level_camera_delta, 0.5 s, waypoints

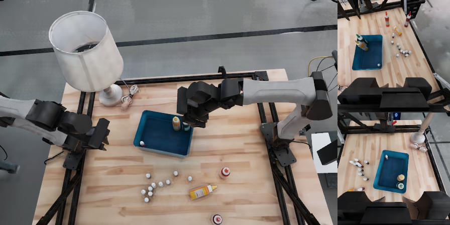R 29 805 367, -59 81 5, 6 -2 100, 51. L -312 779 259, 55 82 -16, -27 -1 -96, 22. Camera 1001, -8 89 45, 100 9 0

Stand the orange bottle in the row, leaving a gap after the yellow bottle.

R653528333496454503499 L500500500500500500499
